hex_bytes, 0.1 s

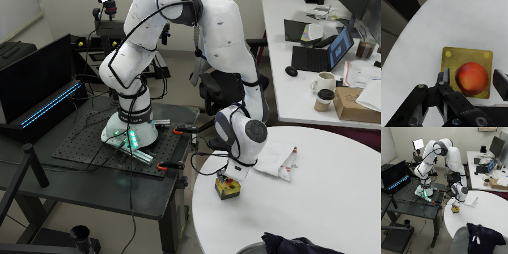R 139 905 780, -13 94 31, 92 0 39, 56. Camera 984, -1 64 77, 100 1 0

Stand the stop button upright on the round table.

8018007D780E7F3805000
